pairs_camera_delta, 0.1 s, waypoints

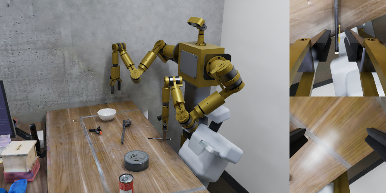R -239 -31 2258, -2 94 34, 43 -30 85, 91. L 131 260 1792, 0 94 35, 6 -35 94, 22. Camera 883, 0 -94 -34

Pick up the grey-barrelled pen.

R: position x=+0 y=+0 z=-2 rotation rx=+0.0 ry=-0.2 rz=+0.0 | L: position x=-1 y=+2 z=+0 rotation rx=-0.3 ry=+0.3 rz=-0.3 grip=+1
